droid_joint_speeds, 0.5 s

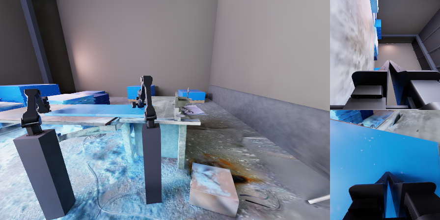R joints 13 103 51 10 -1 -1, 445 -290 42, 72 19 -67, 25 -97 -1, 0. L joints 29 143 82 66 -4 -89, 556 722 97, 83 54 8, -6 -5 100, 0. Camera -842 -387 378, 95 -14 -28, -15 -99 0

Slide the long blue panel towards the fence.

[-0.02, -0.02, -0.02, 0.00, 0.01, 0.00, 1.00, -0.01, -0.02, -0.03, -0.02, 0.01, -0.01, 1.00]
